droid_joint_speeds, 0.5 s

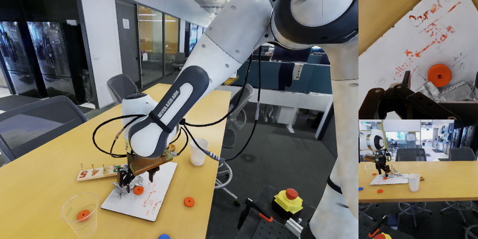R joints 3 22 15 -125 -8 147 34, 532 178 45, -1 3 -100, 19 98 3, 87. Camera 115 451 547, 59 -68 -42, -74 -67 3

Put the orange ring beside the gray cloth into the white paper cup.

[0.02, 0.07, -0.03, 0.01, -0.03, 0.06, 0.02, 0.00]
